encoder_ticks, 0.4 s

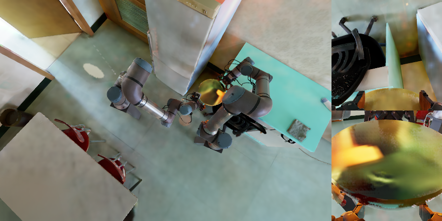R joints 83 -66 99 -80 -74 17, 425 -296 99, -61 35 -71, 51 86 -1, 87. L joints -3 -61 111 -163 -52 -54, 260 -202 98, 60 -35 -72, 51 86 0, 88. Camera -171 -55 1366, 18 8 -98, 39 -92 0
2990,1299,3173,1139,1209,2246,87,2010,1359,3309,188,1460,1434,88

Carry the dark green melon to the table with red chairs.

3011,1266,3221,1121,1220,2258,88,1976,1332,3349,198,1482,1385,88
